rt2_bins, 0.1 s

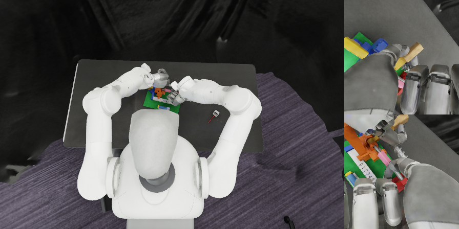R 493 -69 106, 67 53 -51, 67 -14 73, 0, tips -31 -95 187, -32 -99 188, -17 -77 100, 3 -78 93, 23 -84 83. L 575 -16 103, 71 -16 -69, -21 -98 1, 12, tips -41 84 194, -40 105 194, -20 75 101, 1 77 96, 18 80 85. Camera -9 -42 1240, 30 -2 -95, -2 -100 1

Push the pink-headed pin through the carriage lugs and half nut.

0 129 128 127 130 130 129 255 128 128 128 128 128 128 128 128 128 128 128 128 128 128 128 128 128 128 128 128 128 255 128 128 128 128 128 128 128 128 128 128 128 128 128 128 128
